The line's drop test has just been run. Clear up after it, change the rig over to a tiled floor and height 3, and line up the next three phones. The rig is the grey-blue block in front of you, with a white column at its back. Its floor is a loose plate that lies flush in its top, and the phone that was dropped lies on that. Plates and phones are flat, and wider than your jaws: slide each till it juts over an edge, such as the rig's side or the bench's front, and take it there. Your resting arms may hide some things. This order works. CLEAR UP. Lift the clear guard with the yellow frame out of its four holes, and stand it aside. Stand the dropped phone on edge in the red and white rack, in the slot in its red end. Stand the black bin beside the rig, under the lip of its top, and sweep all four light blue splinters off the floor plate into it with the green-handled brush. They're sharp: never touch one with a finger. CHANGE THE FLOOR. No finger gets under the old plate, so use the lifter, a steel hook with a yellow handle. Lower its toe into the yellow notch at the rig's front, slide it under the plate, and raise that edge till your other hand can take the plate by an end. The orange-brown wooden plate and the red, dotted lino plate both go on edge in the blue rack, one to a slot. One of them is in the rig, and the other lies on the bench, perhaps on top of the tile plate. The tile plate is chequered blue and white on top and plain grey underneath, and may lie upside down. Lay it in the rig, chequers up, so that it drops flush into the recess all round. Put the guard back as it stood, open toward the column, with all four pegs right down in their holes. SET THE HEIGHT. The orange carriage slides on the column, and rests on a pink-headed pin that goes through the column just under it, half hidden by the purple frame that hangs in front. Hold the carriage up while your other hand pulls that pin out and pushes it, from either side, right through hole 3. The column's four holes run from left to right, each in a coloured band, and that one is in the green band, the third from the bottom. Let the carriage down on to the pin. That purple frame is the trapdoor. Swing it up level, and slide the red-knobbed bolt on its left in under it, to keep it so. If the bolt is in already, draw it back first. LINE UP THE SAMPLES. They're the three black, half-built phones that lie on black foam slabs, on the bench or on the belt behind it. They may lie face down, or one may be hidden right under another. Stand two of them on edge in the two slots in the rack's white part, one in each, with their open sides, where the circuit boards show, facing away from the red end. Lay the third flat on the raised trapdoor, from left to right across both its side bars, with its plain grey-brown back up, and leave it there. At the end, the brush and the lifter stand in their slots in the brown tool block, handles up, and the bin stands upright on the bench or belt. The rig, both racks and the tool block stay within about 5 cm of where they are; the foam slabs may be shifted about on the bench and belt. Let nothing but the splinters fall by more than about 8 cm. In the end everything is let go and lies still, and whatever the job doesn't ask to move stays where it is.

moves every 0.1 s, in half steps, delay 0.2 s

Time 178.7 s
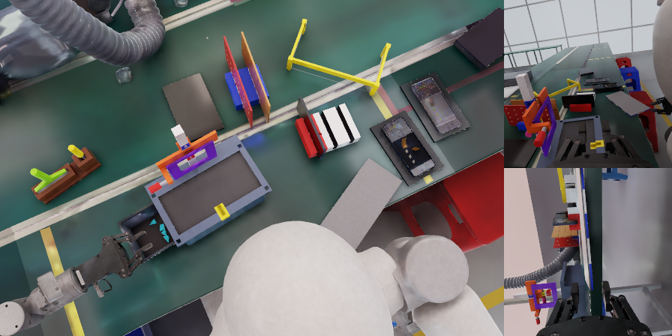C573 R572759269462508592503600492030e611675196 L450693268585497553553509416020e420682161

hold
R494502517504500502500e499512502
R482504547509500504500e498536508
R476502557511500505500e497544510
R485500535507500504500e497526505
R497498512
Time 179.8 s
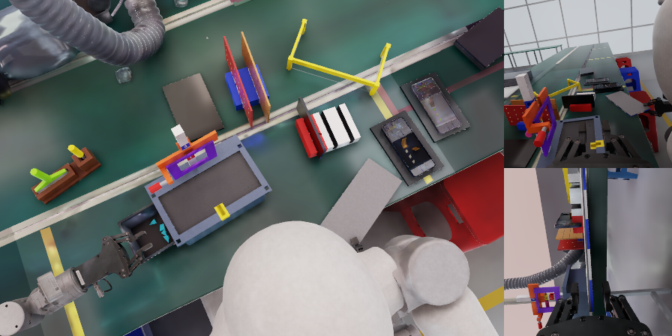C573 R569760277462503592501600498030e610681198 L450693268585497553553509416020e420682161

R500500500500500500482
hold
hold
hold
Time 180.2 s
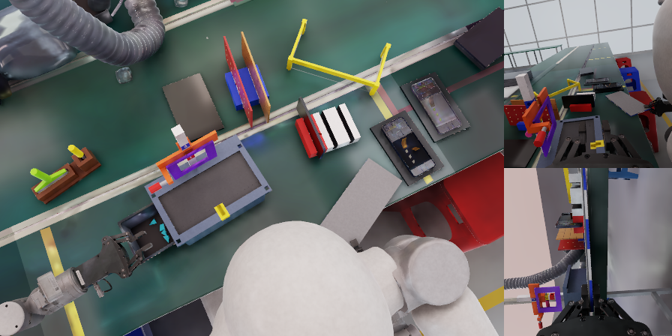C573 R569759277462502592501600498005e610680197 L450693268585497553553509416020e420682161

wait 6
R500472500
R500444500
R502454496
R501480498
R500494500
R500494500
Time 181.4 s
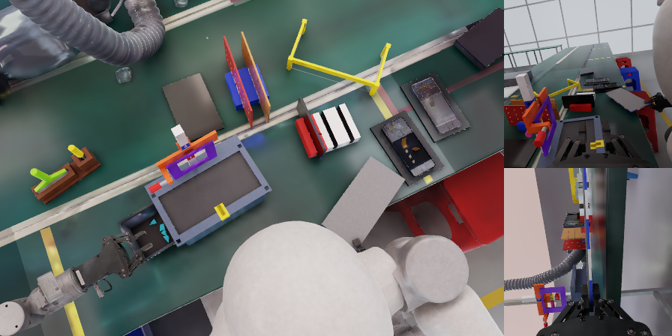C573 R569753276462503592501600496005e611675197 L450693268585497553553509416020e420682161

R500494500
R499494502
R500496500
hold
hold
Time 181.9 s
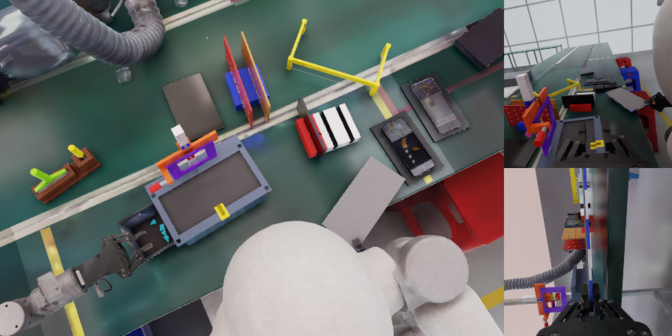C573 R569753277462503592501600497005e611674197 L450693268585497553553509416020e420682161

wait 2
R498498504501498498496e502500501
R492494507504494495496e502500501
R483490512508488488496e504502502
R476488517513484482496e505502504
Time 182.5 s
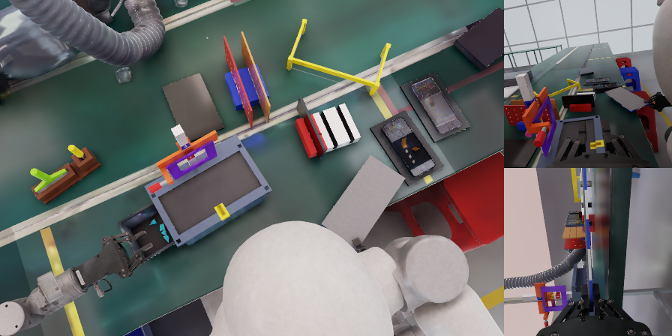C573 R568752277461502592502600498005e611674197 L450693268585497553553509416020e420682161

R472482522518478477496e506504505
R467480526521474470496e508504506
R465478530526474466496e508504506
R465478530530472461496e509504509
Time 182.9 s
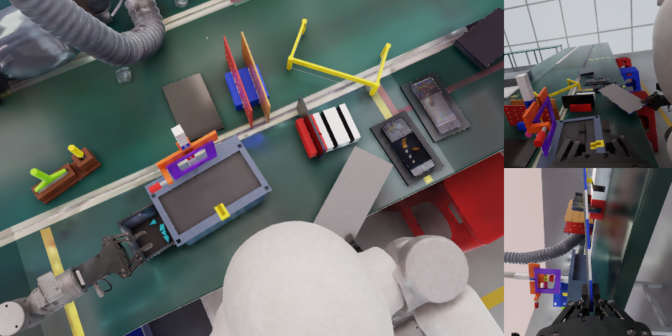C573 R563750280448500585516598509005e612675197 L450693268585497553553509416020e420682161

R467478531534470459496e509506509
R470476530538470454496e511506510
R473478532542472454496e511506510
R476476531545474453496e511506510
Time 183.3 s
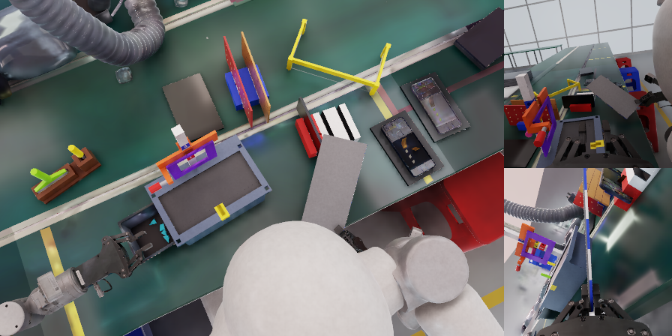C573 R556746284431502572539585536005e614675199 L450693268585497553553509416020e420682161

R480476532548474452496e511506510
R482474531550474453496e511504510
R486472533551476454496e511506510
R487470531551478458496e511504510
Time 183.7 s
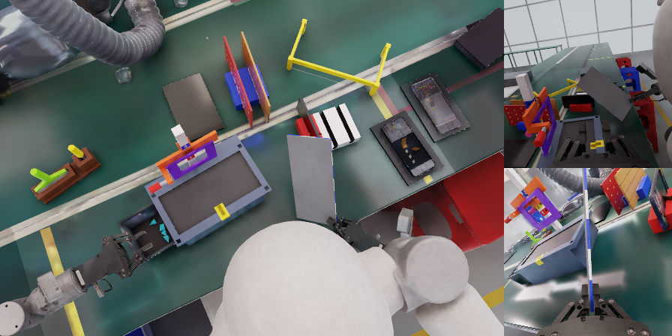C573 R551742289418508557553550568005e617676201 L450693268585497553553509416020e420682161

R488470530550480462496e511504510
R490470526548480466496e509504509
R489470522546482469496e507504508
R490474520542484474496e507504508
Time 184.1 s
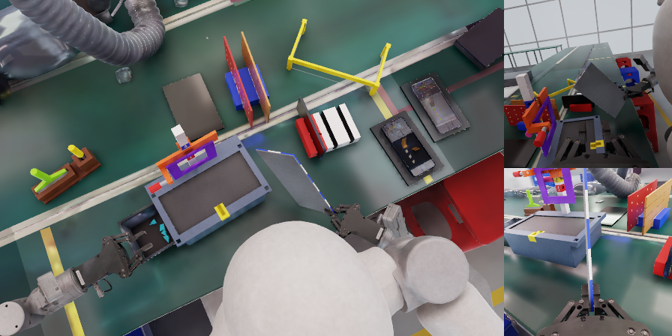C573 R548737295413515547548506587005e619676203 L450693268585497553553509416020e420682161

R490476515535486479496e505504507
R492480512528488485496e505504504
R495484511520492487496e503502504
R496488507512496493496e501502503
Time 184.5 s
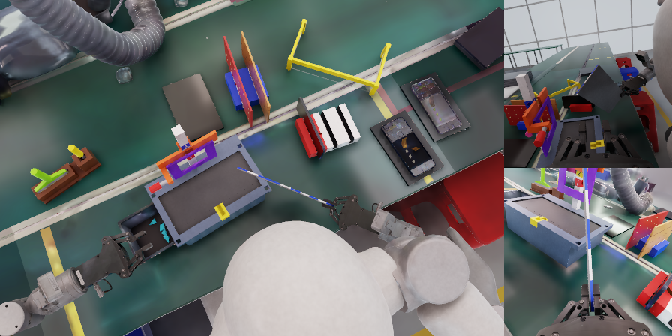C573 R546733297411520541535473590005e620677204 L450693268585497553553509416020e420682161

R497492505e500502500
hold
hold
hold
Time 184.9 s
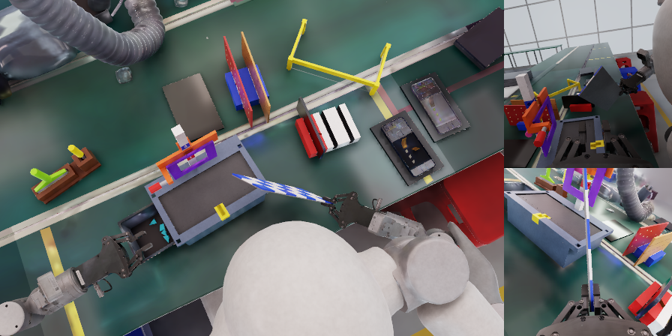C573 R545731298411521540531465588005e621677205 L450693268585497553553509416020e420682161

hold
R499502506e503502504
R495510511506500496496e508506511
R487518518512500488496e515510519
R479520525519500485496e522514528
R473514529527498486496e526518537
R467508531533496487496e530520544
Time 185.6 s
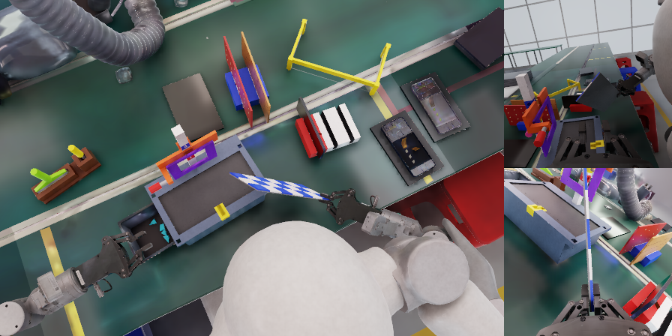C573 R544734301412524542529457585005e623678208 L450693268585497553553509416020e420682161

R465500530536494486496e528520547
R464490525538492490496e526518546
R460480518538492494496e525516545
R464478509535492497496e520512541
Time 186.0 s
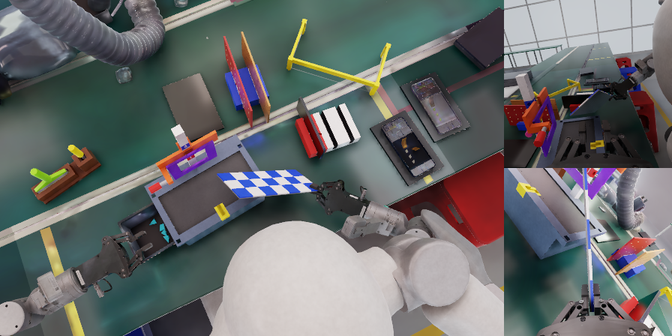C573 R538735308414522545521434572005e628681216 L450693268585497553553509416020e420682161

R471478504527492500496e514508531
R482486500515494501496e508506520
R493496501506498501496e503502508
hold
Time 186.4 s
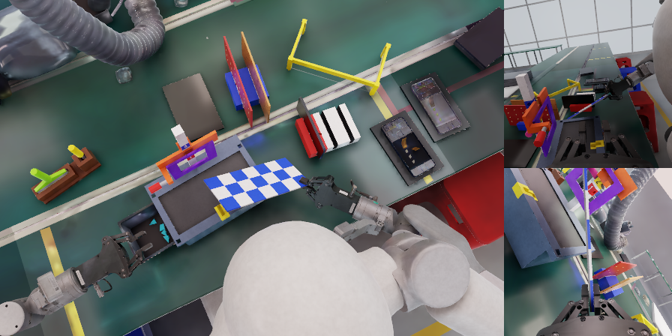C573 R532730310412513545516419557005e632684223 L450693268585497553553509416020e420682161

hold
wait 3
R499504502502500496496e503500504
R493510510512500490496e506504516
R487514518526500484496e512510530
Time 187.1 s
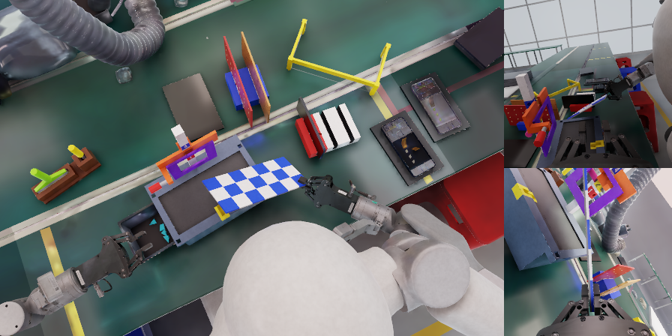C573 R531731310411513545516418555005e632684224 L450693268585497553553509416020e420682161

R480512523536500480496e515514543
R477504524545498480496e516514550
R472490520551494482496e515514552
R472480511551492487496e512510548
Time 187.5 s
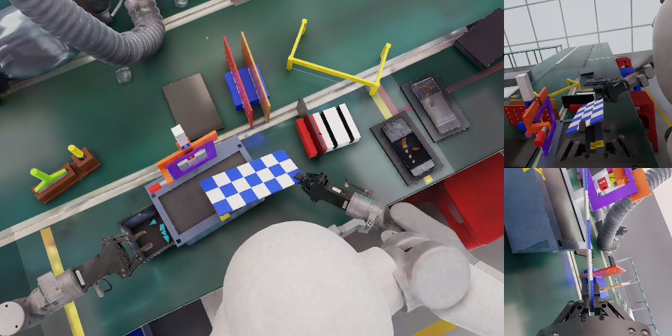C573 R529733314414514548505407536005e634686230 L450693268585497553553509416020e420682161

R476476504542492492496e509508540
R485484499526496497496e506504525
R494494499511498501496e501502512
hold
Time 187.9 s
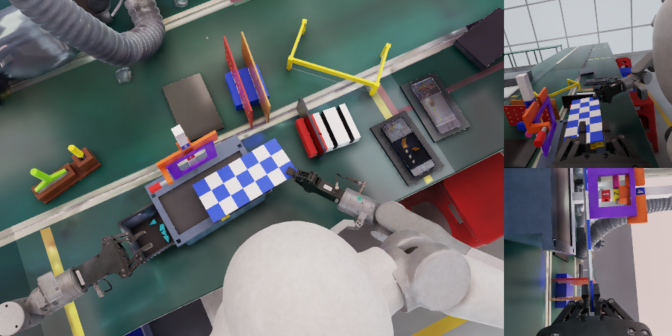C573 R524729316412506548495400504005e636687238 L450693268585497553553509416020e420682161

hold
hold
hold
R488510501e494516499
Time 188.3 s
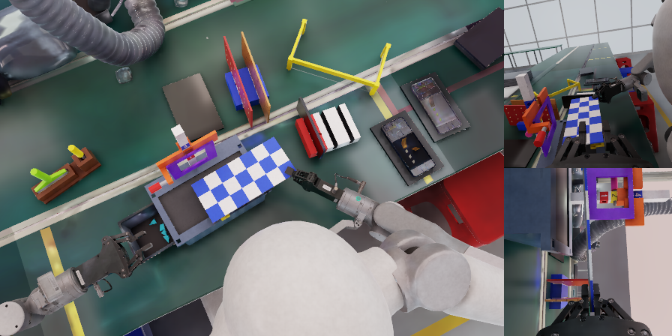C573 R524729316412505548496400502005e636689240 L450693268585497553553509416020e420682161

R463534507496502498496e477552502
R437550507496500498496e463580508
R437536505e463570511
R467512504e480536508
R492500503
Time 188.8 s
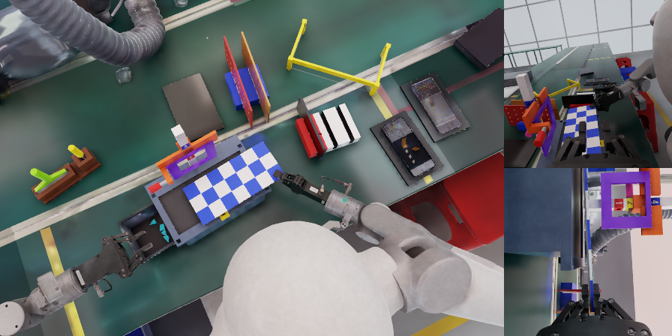C573 R515737316412507547494400503005e633697241 L450693268585497553553509416020e420682161

hold
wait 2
R499504502
R499508502
R500506500
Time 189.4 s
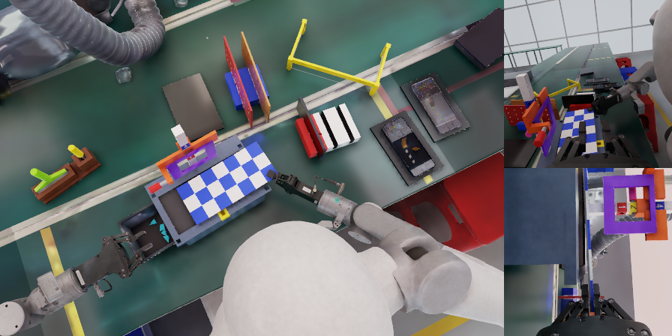C573 R513737316412506547494400503005e630701241 L450693268585497553553509416020e420682161

R499504502
R498502504
R498502504
R498502504
